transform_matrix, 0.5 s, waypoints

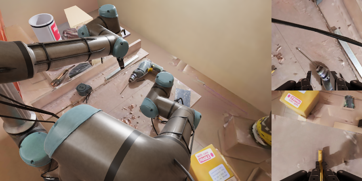R 520 76 18, -1 1 -100, -98 -20 1, 7. L 538 383 180, 9 -9 -99, 50 86 -4, 41. Camera 122 -180 852, 41 44 -79, 73 -68 0
right matrix: 0.202 -0.979 -0.013 0.520 -0.979 -0.202 0.005 0.076 -0.008 0.012 -1.000 0.018; gripper: 0.007
left matrix: -0.860 0.502 0.088 0.538 0.495 0.864 -0.092 0.383 -0.122 -0.035 -0.992 0.180; gripper: 0.041

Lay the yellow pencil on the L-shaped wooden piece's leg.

right matrix: 0.450 -0.889 -0.085 0.525 -0.876 -0.458 0.151 0.144 -0.173 0.007 -0.985 0.126; gripper: 0.000
left matrix: -0.522 0.845 0.116 0.471 0.824 0.534 -0.190 0.273 -0.223 -0.004 -0.975 0.216
